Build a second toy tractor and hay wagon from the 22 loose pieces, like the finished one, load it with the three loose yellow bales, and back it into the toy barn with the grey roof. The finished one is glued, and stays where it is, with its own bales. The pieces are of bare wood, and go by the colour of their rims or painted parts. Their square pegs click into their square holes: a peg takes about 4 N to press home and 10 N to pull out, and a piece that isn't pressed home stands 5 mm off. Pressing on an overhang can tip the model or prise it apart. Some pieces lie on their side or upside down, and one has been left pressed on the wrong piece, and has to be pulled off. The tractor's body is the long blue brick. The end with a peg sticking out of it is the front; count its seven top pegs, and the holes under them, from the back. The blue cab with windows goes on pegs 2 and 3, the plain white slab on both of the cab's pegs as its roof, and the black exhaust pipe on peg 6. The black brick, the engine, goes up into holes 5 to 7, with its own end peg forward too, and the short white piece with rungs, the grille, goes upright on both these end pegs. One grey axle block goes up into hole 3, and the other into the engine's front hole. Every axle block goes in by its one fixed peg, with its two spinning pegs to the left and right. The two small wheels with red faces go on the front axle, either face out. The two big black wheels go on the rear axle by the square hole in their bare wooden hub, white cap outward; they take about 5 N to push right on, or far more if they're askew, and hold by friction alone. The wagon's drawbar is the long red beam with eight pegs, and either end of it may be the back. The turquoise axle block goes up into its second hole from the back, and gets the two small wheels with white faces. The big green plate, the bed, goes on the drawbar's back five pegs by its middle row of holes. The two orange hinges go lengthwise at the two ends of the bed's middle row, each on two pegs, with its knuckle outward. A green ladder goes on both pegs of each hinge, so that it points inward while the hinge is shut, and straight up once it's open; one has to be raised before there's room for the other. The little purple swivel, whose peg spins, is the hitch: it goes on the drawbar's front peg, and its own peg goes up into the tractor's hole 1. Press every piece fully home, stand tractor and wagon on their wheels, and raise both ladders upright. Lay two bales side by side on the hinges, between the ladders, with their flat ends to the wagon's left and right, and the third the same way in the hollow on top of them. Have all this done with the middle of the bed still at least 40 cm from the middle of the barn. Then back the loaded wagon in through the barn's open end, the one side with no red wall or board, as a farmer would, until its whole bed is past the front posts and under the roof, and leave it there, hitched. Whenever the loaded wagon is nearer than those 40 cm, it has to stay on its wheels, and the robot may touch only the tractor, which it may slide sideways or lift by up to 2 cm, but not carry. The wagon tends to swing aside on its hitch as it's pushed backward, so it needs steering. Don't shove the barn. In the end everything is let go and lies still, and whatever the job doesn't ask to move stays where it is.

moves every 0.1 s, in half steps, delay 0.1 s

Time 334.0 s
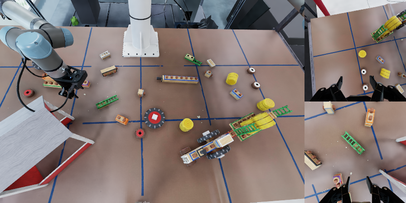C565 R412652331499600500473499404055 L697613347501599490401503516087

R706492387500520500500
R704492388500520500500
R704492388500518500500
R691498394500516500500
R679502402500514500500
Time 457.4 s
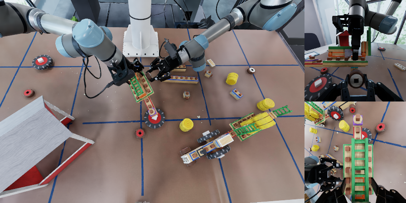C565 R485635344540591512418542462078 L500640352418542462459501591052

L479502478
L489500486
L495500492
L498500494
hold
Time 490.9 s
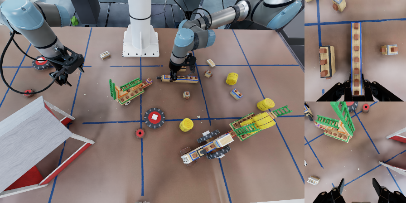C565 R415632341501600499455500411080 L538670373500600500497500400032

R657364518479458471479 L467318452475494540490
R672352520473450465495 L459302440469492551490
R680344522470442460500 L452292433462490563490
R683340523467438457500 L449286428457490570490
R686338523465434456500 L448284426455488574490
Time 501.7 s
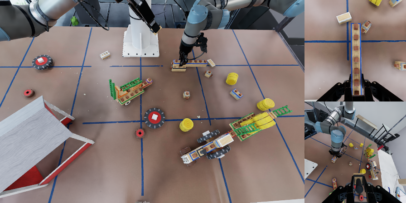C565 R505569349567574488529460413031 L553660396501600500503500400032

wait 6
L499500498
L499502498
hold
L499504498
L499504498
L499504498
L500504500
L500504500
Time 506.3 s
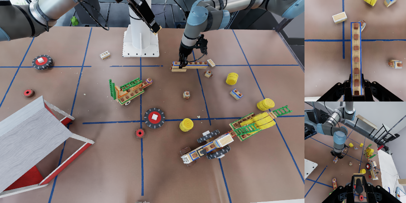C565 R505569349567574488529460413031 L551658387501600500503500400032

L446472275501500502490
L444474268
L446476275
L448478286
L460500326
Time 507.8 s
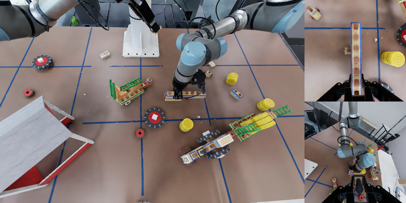C565 R505569349567573488529460413031 L538657335500600500503500400032

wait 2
L497504528500502500490
L493508552500504500490
L493522559
L490534559
L494530542
L494524528
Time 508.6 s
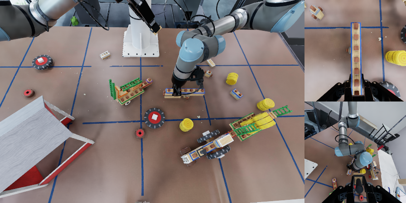C565 R505569349567573488529460413031 L538658340500600500502500400032

L496514517
L498508508
L499504506
hold
hold
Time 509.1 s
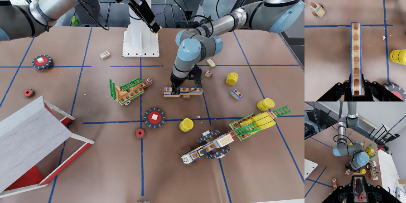C565 R505569349567573488529460413031 L537661343500600500501500400032

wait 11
L499502498
L500502496
L500502496
L501504497
L502504499
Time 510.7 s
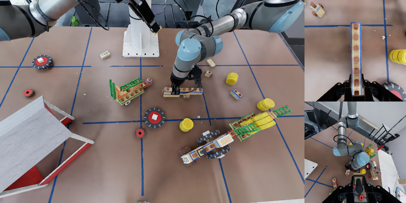C565 R505569349567573488529460413031 L537660343500600500501500400032

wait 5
L501500497
L500500496
L500500496
L500498496
L498498497
hold
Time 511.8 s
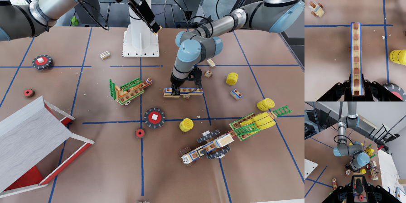C565 R505569349567573488529460413031 L537661342500600500501500400032

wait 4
L502500499
L503502498502500499490
L503502498
L503504498
L502504499
L500504500
L500504500
L500504500
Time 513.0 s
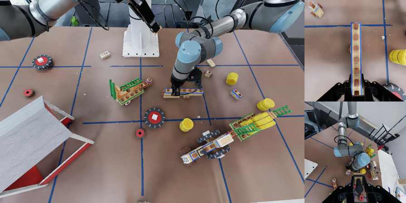C565 R505569349567573488529460413031 L537661342501600501501501400032

L500504500
L500504500
L498504501
L498504501
L498504501
L499506503
L499506503
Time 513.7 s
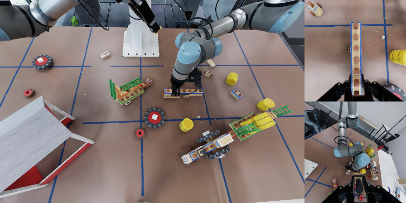C565 R505569349567573488529460413031 L537662341501600501501501400032

L499508503
L501508502
L501508502
L501508502
L501508502
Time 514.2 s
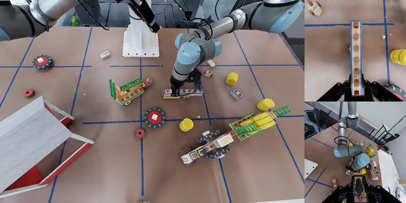C565 R505569349567573488529460413031 L537663341500600501501501400032

L501508502
L501508502
L501508502
L501508502
L500500500
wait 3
L500496500
L500492500
L500484500499500510490
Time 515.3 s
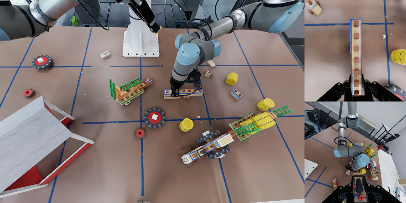C565 R505569349567573488529460413031 L537663341500600501501501400032

L497478499499500520490
L499480498499500520490
L501484497498500515490
L502490499499500510490
L502492499
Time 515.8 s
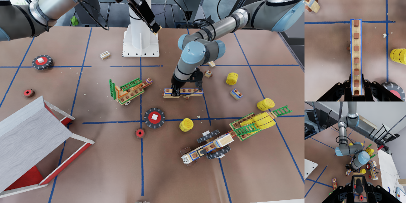C565 R505569349567573488529460413031 L536662341494600500501501400032

L502494499
L502496499
hold
hold
hold
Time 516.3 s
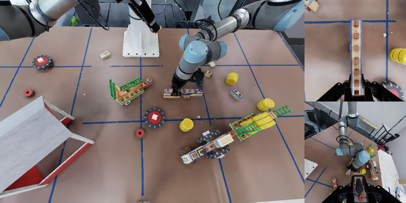C565 R505569349567573488529460413031 L537661341492600500501500400032

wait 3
L502502499
L502504499
L500504500
L500504500
L499506498
L499506498
L499506498
L498506501
L498504501
L498504501
L498506501
L498506501
L498506501
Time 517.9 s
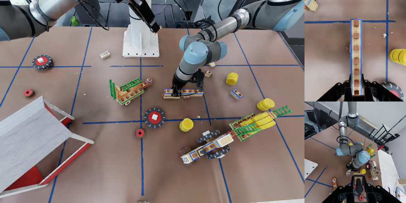C565 R505569349567573488529460413031 L537662341492600500501500400032

L499508503
L499508503
L499510503
L499510503
L499508503
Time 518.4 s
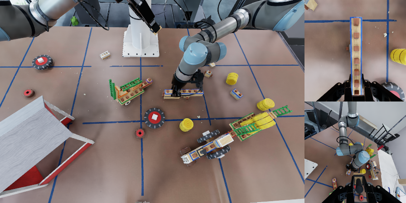C565 R505569349567573488529460413031 L537663341492600500501500400032

L499508503
L501508502
L501506502
L501506502
L501506502
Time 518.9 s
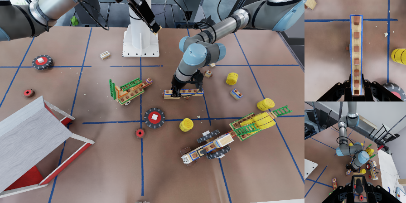C565 R505569349567573488529460413031 L536663341491600500501500400032

L500500500
hold
L501498502
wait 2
L501494502
L501488502
L500486504499500506490
L498482508498500511490
L499482510497500514490
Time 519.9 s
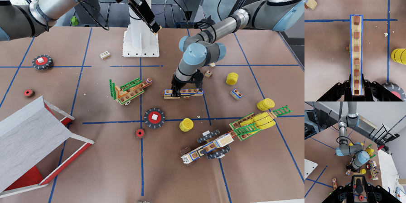C565 R505569349567573488529460413031 L536663341491600500501500400032

L499482513496500517490
L499486510497500514490
L500490507498500511490
L500492504499500506490
L501494502
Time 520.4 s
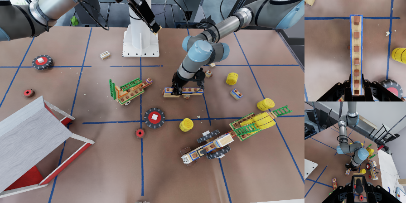C565 R505569349567573488529460413031 L536661343484599499501499400032

L500496500
L500496500
hold
hold
hold
hold
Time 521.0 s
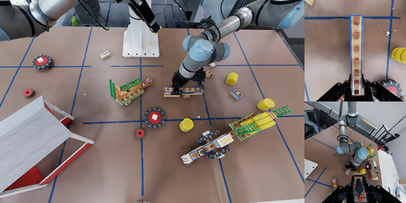C565 R505569349567573488529460413031 L536661343484599498501499400032

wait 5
L500502500
hold
L500504500
L500504500
L500506500
L500506500
L500506500
L500506500
L498506501
L498506501
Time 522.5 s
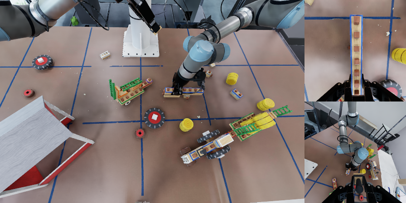C565 R505569349567573488529460413031 L537661343484599498501499400032

L498506501
L497506502
L497506502
L499506503
L498506501
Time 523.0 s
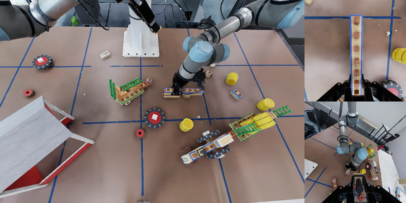C565 R505569349567573488529460413031 L537662343484599498501499400032

L498506501
L498508501
L498508501
L498508501
L498508501
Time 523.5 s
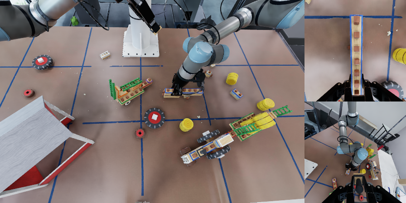C565 R505569349567573488529460413031 L537663343484599498501499400032

L498508501
L498506501
L498506501
L499506503
L499506503
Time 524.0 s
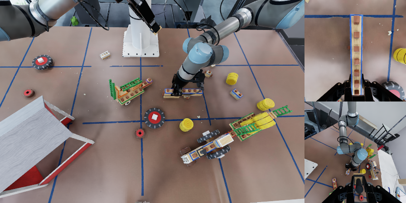C565 R505569349567573488529460413031 L537664343484599498501499400032

L499508503
L499508503
L499508503
L499508503
L500500500
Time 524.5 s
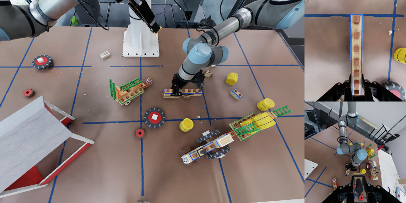C565 R505569349567573488529460413031 L536664343483599498501498400032

hold
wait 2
L500500500500500500523
L500500500500500500523
L500500500500500500523
L500500500500500500523
